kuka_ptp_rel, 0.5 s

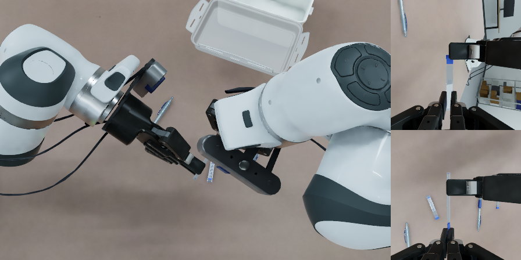R joints 66 -1 -7 -146 -4 168 -89, 289 -58 171, 24 33 -91, 43 81 40, 3. L joints 25 57 -77 -137 -42 165 36, 235 -10 160, -44 -80 -41, -24 -33 91, 10. Camera 0 -3 799, 43 -1 -90, 0 -100 1

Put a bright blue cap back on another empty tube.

R: PTP_REL {A1 0.37, A2 0.03, A3 0.25, A4 0.06, A5 -0.73, A6 -0.04, A7 1.03}
R: GRIP(0.0)
L: PTP_REL {A1 -0.04, A2 -0.18, A3 0.00, A4 -0.06, A5 0.00, A6 -0.01, A7 -0.07}
L: GRIP(8.8)
